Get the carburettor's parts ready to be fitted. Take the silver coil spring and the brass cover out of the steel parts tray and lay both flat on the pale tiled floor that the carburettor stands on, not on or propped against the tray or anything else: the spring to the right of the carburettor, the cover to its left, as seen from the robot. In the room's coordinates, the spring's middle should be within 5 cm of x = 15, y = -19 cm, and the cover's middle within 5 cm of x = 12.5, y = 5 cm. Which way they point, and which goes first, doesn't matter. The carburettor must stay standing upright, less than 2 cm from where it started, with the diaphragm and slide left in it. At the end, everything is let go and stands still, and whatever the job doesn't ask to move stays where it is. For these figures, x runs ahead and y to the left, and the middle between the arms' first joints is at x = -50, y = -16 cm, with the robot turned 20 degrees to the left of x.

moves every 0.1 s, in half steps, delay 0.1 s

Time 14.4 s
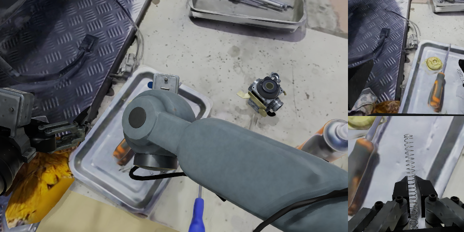C567 R496667303502597523599501490010e563558236 L453616306522555580596500474102e413567158

R535424512
R519452509
R501480504
R492496496
R497500497
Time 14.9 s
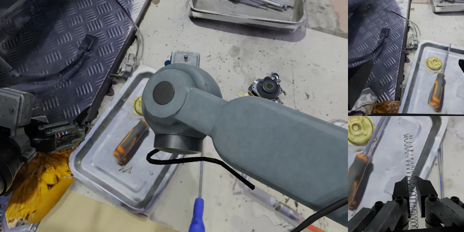C567 R502656305501597524599501490010e573554236 L453616306522555580596500474102e413567158

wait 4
R525492507500504500491
R553486517499510498491
R572480528501514496491 Le469494510
R568476531501516497491 Le462492512
R566476530499516498491
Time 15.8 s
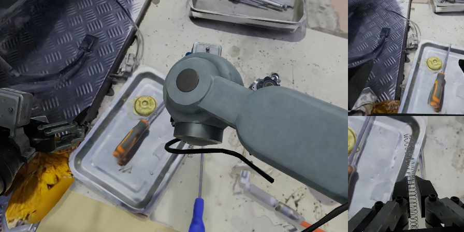C567 R512654307504597523599500483010e577553236 L453617306522555580597499474102e411567159

R570478530501516497491 L504500501
R568478531501514497491 L513512507496490499460
R572482528499514496491 L523526514491482497460e530524528
R570480529499514496491 L538532513488480495468e533528538
R572486528501514496491 L532534515487480498487
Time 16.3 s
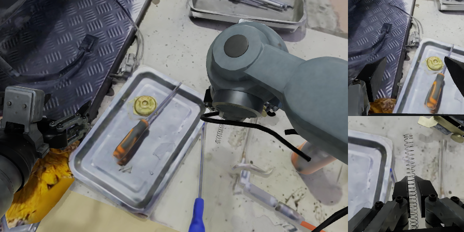C567 R529649313509597522596497471010e583549235 L455620308515559580598498483068e413569162

R575494527501514497491 L536534516486480496500
R572496524499512498491 L534534516489478497500e550526539
R575500525499510498491 L532534515489478497500e541522544
R573502525501510497491 L536534516489480497500
R576506522499510496491 L534534516489480497500
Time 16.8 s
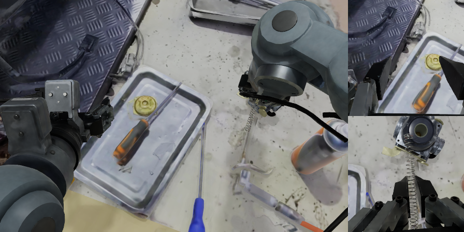C567 R546648319513597520592496462010e588546234 L462628311501567574600495503061e426576172

R576510520499510496491 L534536515486480496500e552516547
R576512520499512498491 L529538514486478496500e536514556
R577514518499512498491e511484507 L531532518489480499500
R571526513501508497491e506486506 L537538518487478498500
R566540511 L539542519484474497500e508510594
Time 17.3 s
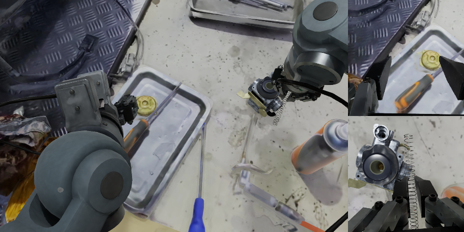C567 R563652323516597518589494454010e590544235 L470637315489575565597493524061e439579184

R551538501 L531530518489482499500e500506582
R544544495 L529530518490482501500
R538554494 L531540518485476498500
R534550489 L533530517489482497500e508494586
R527546494 L525528519490482501500e502488587
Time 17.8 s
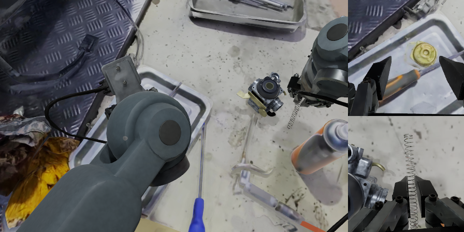C567 R574663324517597519588494454010e589545235 L478645319480583553590494544061e442580204

R518540503 L521534514488480502500
R515540502 L525528519489482499500
R515524500e484498516 L516518510494490500500e496484560
R510514499e490494514 L509514508494492502500e497486549
R508506506 L507516508494490502500
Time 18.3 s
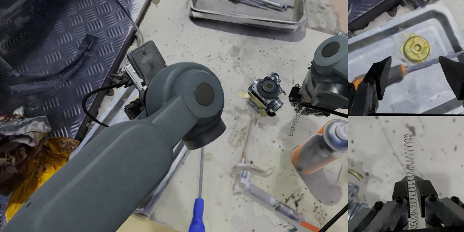C567 R578671323517597518588493453010e584546237 L483651321474587542582497557061e444576222

R504506505 L511514509496490499500
R501506504 L510514505496492499500
R501506504 L508512504496494501500e499484542
R503506503 L506510506496494501500e499482544
R503506503 L503510510497494503500
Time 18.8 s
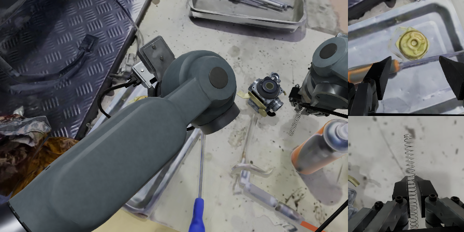C567 R578673324517597518588493453010e583546239 L487655323472589536577498563061e445573231

R503506501 L502510508496494501500
Re495492510 L504506501
Re499492509
Le496496508
Le496496508
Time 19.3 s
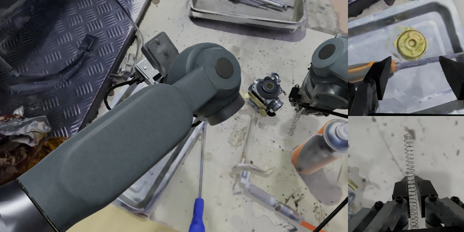C567 R578674324517597518588493453010e582546240 L487656324471590534576500566061e446571236

L497500503
hold
hold
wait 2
R500500500500500500515 L492520507
R500500500500500500515 L485540513
